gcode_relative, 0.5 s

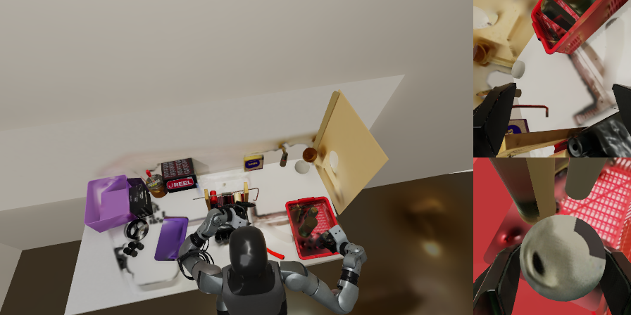R 158 -361 117, 61 32 -73, 43 -90 -3, 53. L 256 -29 222, 15 -86 -49, -65 28 -71, 81. Camera -132 45 1238, 56 -3 -83, -8 -100 -2

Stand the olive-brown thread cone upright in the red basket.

T1 G91 G1 X5.9 Y4.9 Z-24.5 A0.1 B0.0 C0.1 S81.5
T2 G91 G1 X0.0 Y0.0 Z0.0 A0.0 B0.0 C0.0 S81.8
